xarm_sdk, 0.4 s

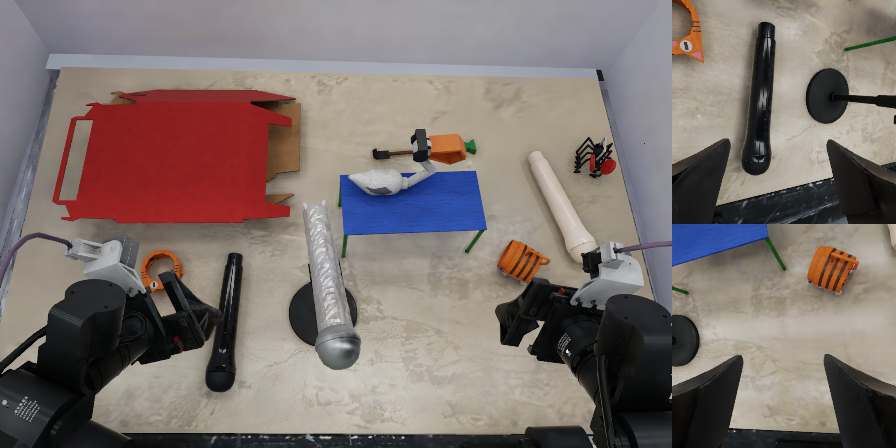R 196 -277 172, 78 9 -62, -7 -97 -23, 76. L 188 197 145, 67 -31 -68, 9 -87 49, 86. Camera 13 10 862, 41 -3 -91, 0 -100 3
right.set_servo_cartesian([195.8, -276.9, 171.9, -159.5, -48.8, -19.6])
right.set_gripper_position(749)
left.set_servo_cartesian([187.9, 196.6, 145.1, 144.3, -33.4, 27.5])
left.set_gripper_position(850)

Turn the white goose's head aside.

right.set_servo_cartesian([277.6, -263.6, 251.4, -157.0, -57.9, 9.6])
right.set_gripper_position(741)
